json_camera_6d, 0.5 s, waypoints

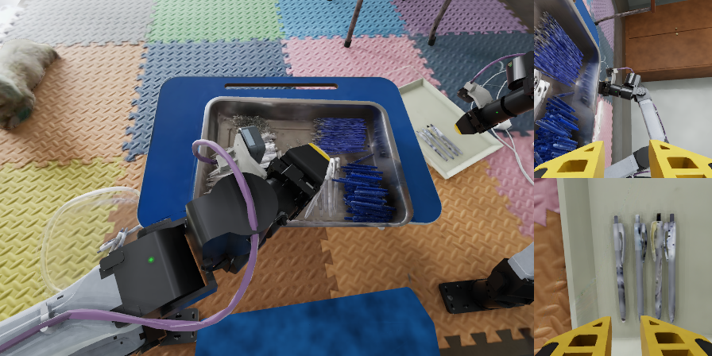R 571 -150 760, -19 21 96, 88 -39 26, 14. L 68 -24 376, 64 -57 51, 23 -49 -84, 23. Camera 474, 5 -45 -89
{"right": {"position": [0.571, -0.150, 0.760], "rotation": [-0.428, -0.897, 0.107, 0.884, -0.391, 0.258], "gripper": 0.014}, "left": {"position": [0.068, -0.024, 0.376], "rotation": [-0.732, -0.657, 0.182, 0.233, -0.492, -0.839], "gripper": 0.023}}

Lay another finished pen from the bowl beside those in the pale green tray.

{"right": {"position": [0.571, -0.151, 0.752], "rotation": [-0.440, -0.892, 0.100, 0.876, -0.402, 0.266], "gripper": 0.014}, "left": {"position": [0.068, -0.024, 0.376], "rotation": [-0.731, -0.658, 0.181, 0.234, -0.491, -0.839], "gripper": 0.023}}
